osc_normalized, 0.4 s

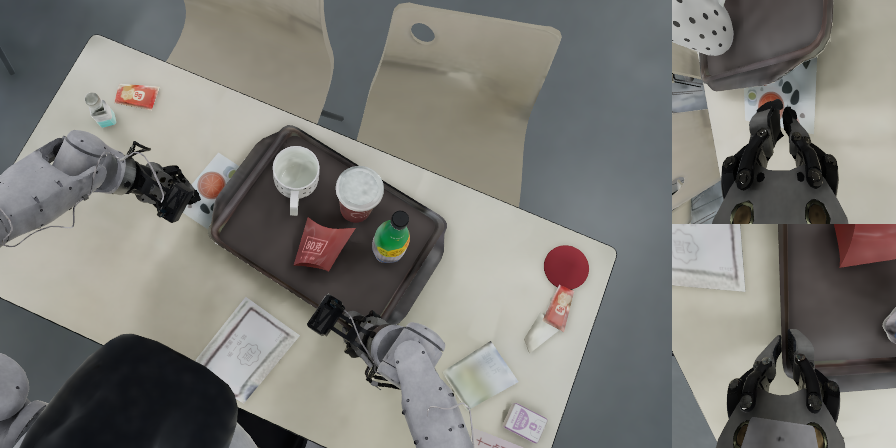R 343 -124 41, 7 50 -86, 99 -12 1, 9. L 441 269 40, 25 -66 -71, -91 9 -41, 0. Camera 217 -160 1530, 19 10 -98, 44 -90 0

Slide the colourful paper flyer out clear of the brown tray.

[0.000, 0.000, 0.000, 0.000, 0.000, 0.000, 1.00, 0.035, -0.015, -0.062, 0.003, 0.014, 0.032, 1.00]
